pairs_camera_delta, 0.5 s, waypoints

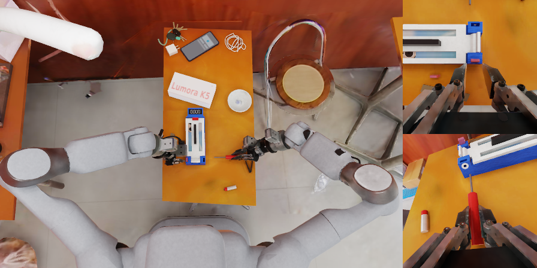R 129 95 1369, -74 31 60, -1 -90 44, 16. L -73 95 1324, 42 23 88, 1 97 -25, 25. Camera 1391, 0 -25 -97

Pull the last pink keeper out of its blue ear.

R: position x=+0 y=+0 z=+0 grip=-16 | L: position x=+13 y=+9 z=+25 rotation rx=+0.0 ry=+0.1 rz=+0.0 grip=+1
